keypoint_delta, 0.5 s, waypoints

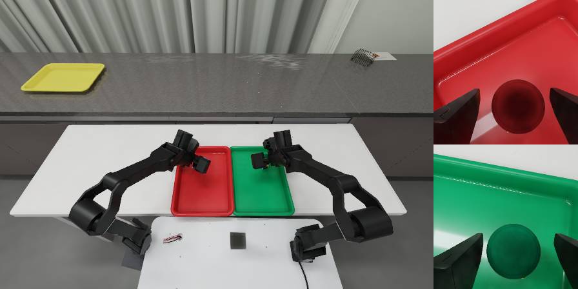R 223 697 474, -13 80 59, 98 0 21, 56. L -98 700 472, 31 79 53, 86 0 -50, 57. Camera 775, 0 79 62, 100 0 0

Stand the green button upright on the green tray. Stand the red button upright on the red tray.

R503478492472500493527500506 L495478493525501484475501513
